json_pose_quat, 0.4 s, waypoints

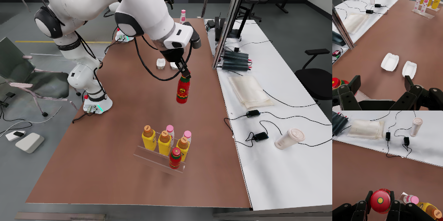R 604 -742 520, 48 15 -86, 29 -96 -1, 36. L 495 254 419, 31 -64 -70, -90 -44 1, 81. Camera 534 -1246 930, -2 59 -80, 100 4 0
{"right": {"position": [0.604, -0.742, 0.520], "rotation": [0.042, -0.955, -0.142, -0.259], "gripper": 0.036}, "left": {"position": [0.495, 0.254, 0.419], "rotation": [0.206, 0.784, -0.487, 0.326], "gripper": 0.081}}

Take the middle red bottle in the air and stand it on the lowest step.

{"right": {"position": [0.656, -0.591, 0.493], "rotation": [0.085, -0.917, -0.291, -0.260], "gripper": 0.000}, "left": {"position": [0.512, 0.141, 0.365], "rotation": [0.223, 0.750, -0.539, 0.312], "gripper": 0.082}}
